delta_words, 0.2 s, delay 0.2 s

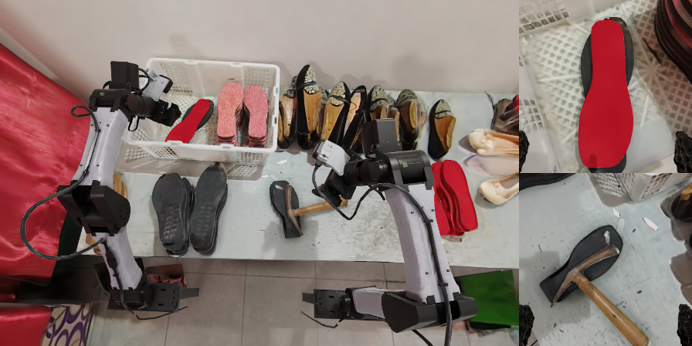R 175 654 261, -45 86 25, 49 1 87, 94. L -287 729 523, 26 82 51, 90 0 -44, 92. Camera 916, 1 92 38, 100 -1 0

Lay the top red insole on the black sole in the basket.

R right 0 open 1 L left 1 up 32 near 11 tipaway 2 tipright 1 open 1
